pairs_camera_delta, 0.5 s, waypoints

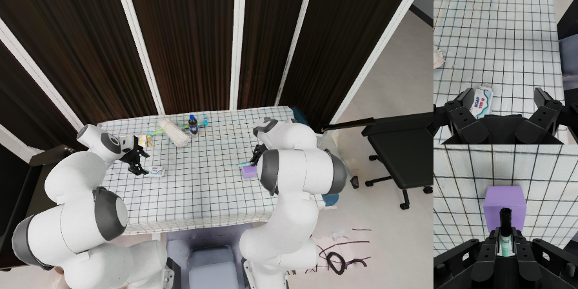R 194 94 1216, -47 56 69, 13 81 -57, 15. L -333 95 1096, 51 44 74, 14 81 -57, 85. Camera 1167, -2 -57 -82

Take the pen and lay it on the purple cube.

R: position x=+1 y=+10 z=+16 rotation rx=+0.1 ry=-0.1 rz=-0.1 grip=-15 | L: position x=+1 y=+0 z=+0 rotation rx=+0.1 ry=+0.1 rz=+0.0 grip=-1
